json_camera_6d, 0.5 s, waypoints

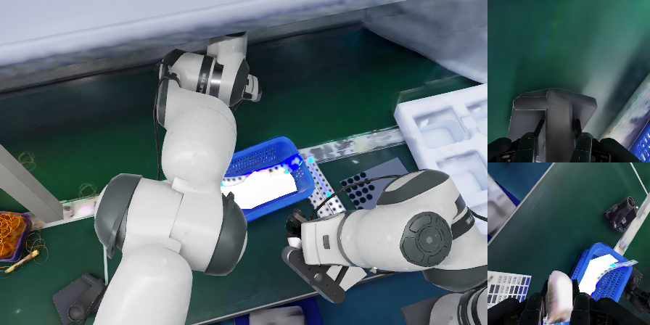R 108 151 847, -35 16 92, -72 -68 -16, 28. L -79 -81 1170, -14 58 80, 67 65 -35, 37. Camera 1045, 0 -46 -89
{"right": {"position": [0.108, 0.151, 0.847], "rotation": [-0.600, 0.718, -0.352, -0.719, -0.677, -0.157], "gripper": 0.028}, "left": {"position": [-0.079, -0.081, 1.170], "rotation": [0.731, -0.489, 0.476, 0.669, 0.653, -0.355], "gripper": 0.037}}

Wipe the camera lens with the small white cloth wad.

{"right": {"position": [0.108, 0.150, 0.848], "rotation": [-0.599, 0.721, -0.348, -0.721, -0.675, -0.156], "gripper": 0.000}, "left": {"position": [-0.069, -0.081, 1.184], "rotation": [0.720, -0.499, 0.482, 0.681, 0.642, -0.351], "gripper": 0.000}}
